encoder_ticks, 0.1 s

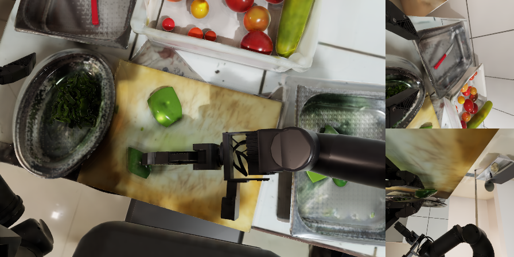R joints 100 -146 -55 -107 45 -14 -18, 210 116 48, -24 91 -33, -14 30 94, 24. L joints 3 7 48 -130 -31 47 -91, 374 444 134, 76 -30 -58, -37 -93 1, 103. Camera 168 5 770, 19 5 -98, 27 -96 0
3187,387,1420,832,2562,1887,1842,24,2087,2130,2592,570,1694,2588,1010,103

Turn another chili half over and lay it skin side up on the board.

3180,389,1422,828,2560,1886,1860,29,2087,2130,2592,570,1694,2588,1010,103
